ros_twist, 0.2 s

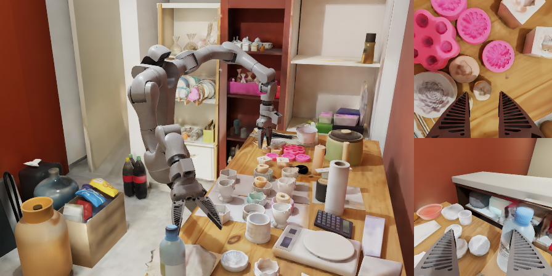R 178 -737 203, 52 -73 -44, -81 -58 0, 119. L 188 401 48, -1 -1 -100, -50 -87 2, 65. Base. Camera 478 -1609 821, -28 90 -34, 95 30 0

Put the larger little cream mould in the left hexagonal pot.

right_twist: {linear: {x: 0.000, y: 0.000, z: 0.000}, angular: {x: 0.00, y: 0.00, z: 0.00}}
right_gripper: {position: 0.119}
left_twist: {linear: {x: 0.016, y: -0.009, z: -0.019}, angular: {x: -0.01, y: -0.03, z: 0.01}}
left_gripper: {position: 0.065}
cmd_vel: {linear: {x: 0.000, y: 0.000}, angular: {z: 0.00}}
